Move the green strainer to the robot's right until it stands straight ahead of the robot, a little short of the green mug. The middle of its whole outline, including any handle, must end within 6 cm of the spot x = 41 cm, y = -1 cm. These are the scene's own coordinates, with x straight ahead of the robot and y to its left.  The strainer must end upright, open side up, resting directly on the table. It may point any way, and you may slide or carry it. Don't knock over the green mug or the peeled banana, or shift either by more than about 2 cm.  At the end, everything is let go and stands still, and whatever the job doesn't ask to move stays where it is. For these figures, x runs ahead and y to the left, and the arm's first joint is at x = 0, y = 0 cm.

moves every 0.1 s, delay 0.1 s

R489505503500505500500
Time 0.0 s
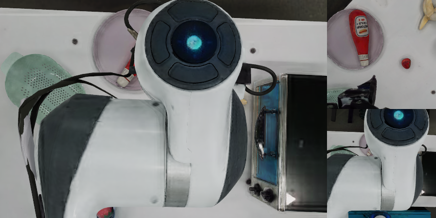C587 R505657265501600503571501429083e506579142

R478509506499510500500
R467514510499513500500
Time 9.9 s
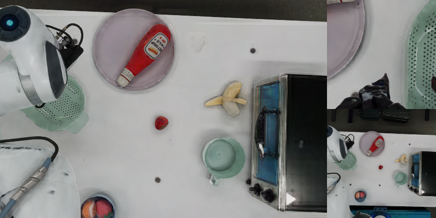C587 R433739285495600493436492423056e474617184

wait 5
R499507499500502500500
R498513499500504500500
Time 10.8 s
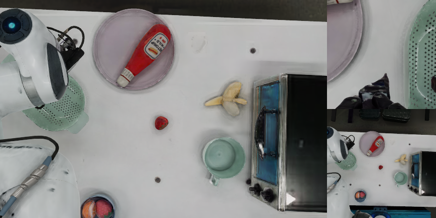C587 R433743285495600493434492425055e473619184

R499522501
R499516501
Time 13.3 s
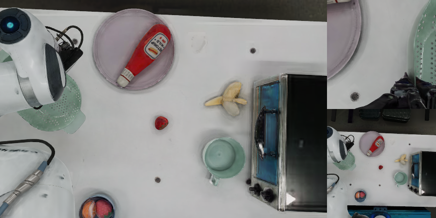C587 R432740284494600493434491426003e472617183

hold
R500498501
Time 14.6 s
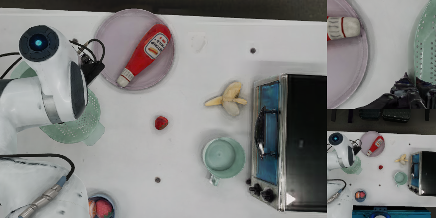C587 R447739275495600493435491425003e477606177

R530499480
R518499488
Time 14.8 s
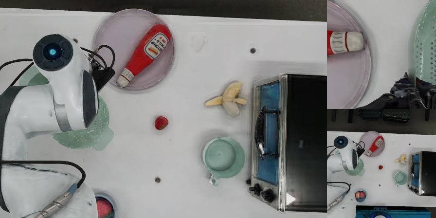C587 R453739271495600493436491424003e480603175

R517499488
R521500485500499500497
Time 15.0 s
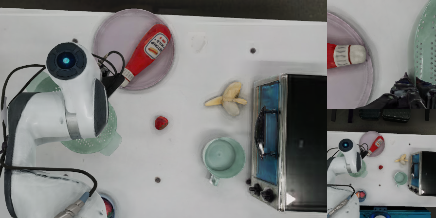C587 R457739269495600493436491423003e482600173

R532500479
R519498488
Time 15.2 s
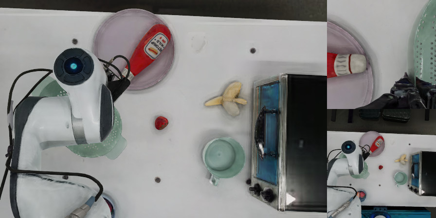C587 R462739265495600493437491423003e483598171

R516499489501499500497
R521501485
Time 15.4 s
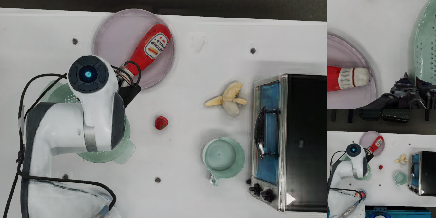C587 R467739263495600493437491423003e486595169

R533501479501498500497
R521499487
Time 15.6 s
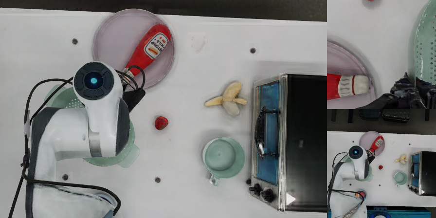C587 R472739259496600493437492422003e487594168

R517500489
R520502486
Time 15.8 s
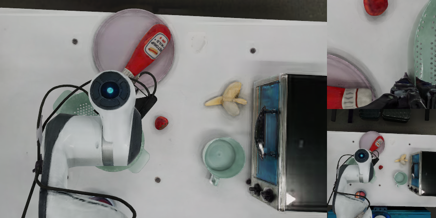C587 R476739257495600493438492422003e490591166

R533501479500499500497
R521498487
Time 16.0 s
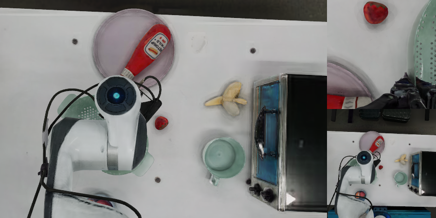C587 R481740253495600493438492422003e491590164

R517499489
R521503487501499500497
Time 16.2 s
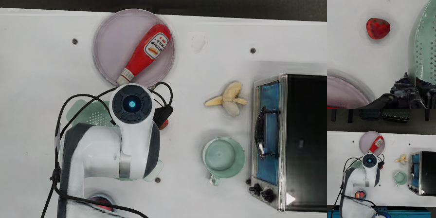C587 R486739250495600493439491421003e493588162

R533504479501498500497
R521500487
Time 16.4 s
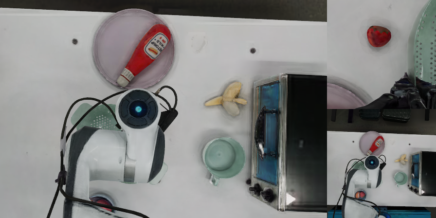C587 R491740247495600493439492421003e495588161

R516500489
R520503487
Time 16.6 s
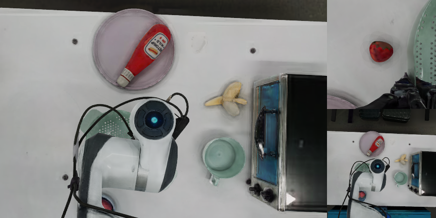C587 R495740244495600493440492420003e497586159

R533505479500499500497
R533505480
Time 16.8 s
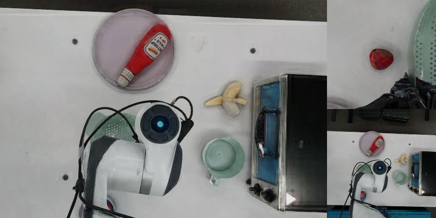C587 R500741241495600493440492420003e498586158

R525506483
R521507486500499500497
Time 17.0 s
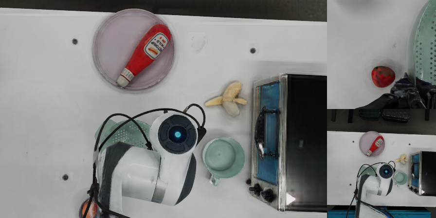C587 R507742237495600493441491420003e500585157

R516509490
R512508494
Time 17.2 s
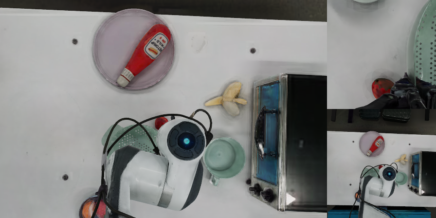C587 R511744234496600492441491420003e501584157

R508510495
R507509496
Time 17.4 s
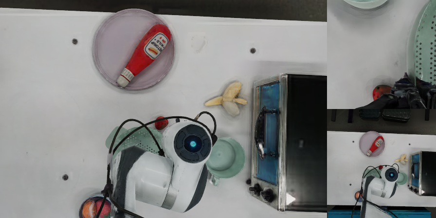C587 R513745233495600492441491419003e502585158

R505505498
R502505500
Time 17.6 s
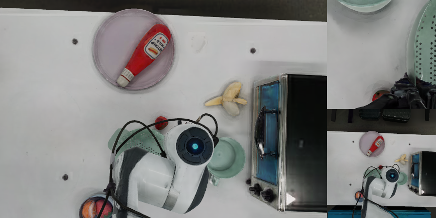C587 R514747232495600492441491419003e502585158

R500507500
R500509500
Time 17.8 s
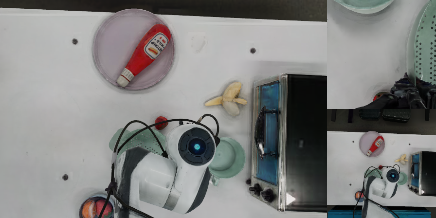C587 R515748232495600492441491419003e502586159

R502508501
R501506501
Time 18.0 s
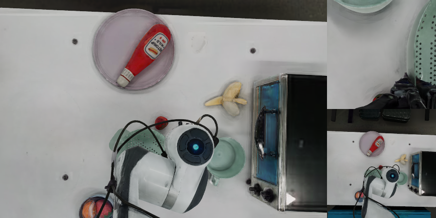C587 R515750231495600492441491419003e502586160

R500503501
R500502501
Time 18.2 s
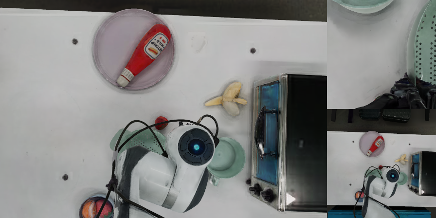C587 R515750231495600492441491419003e502587161

hold
hold
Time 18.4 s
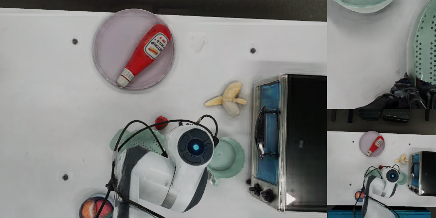C587 R515751231495600492441491419003e502587161

hold
R500500501501499500535
R500500501501499500535
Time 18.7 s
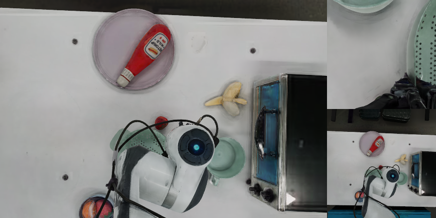C587 R515751231495600493442491419005e502587161

R500500500500500500532
R500500499500500500523
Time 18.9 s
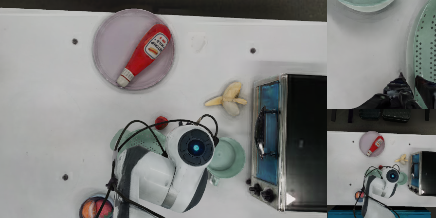C587 R515751232495600493442492419020e502587161

R500500500500500500513
hold
